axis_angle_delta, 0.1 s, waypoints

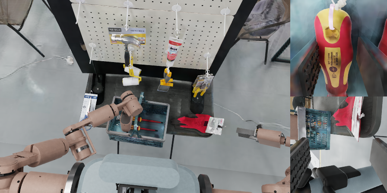R 373 -468 146, 25 86 -45, 2 -46 -89, 60. L 391 103 25, -12 1 -99, 99 -7 -12, 32. Camera -27 -12 1422, 40 3 -92, 9 -100 1

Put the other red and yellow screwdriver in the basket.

right position: 0.1 -0.1 -0.1; rotation: -0.10 0.84 0.54 0.5; gripper: 6.0
left position: -0.1 0.0 0.0; rotation: -0.10 -0.94 -0.34 0.7; gripper: 4.4
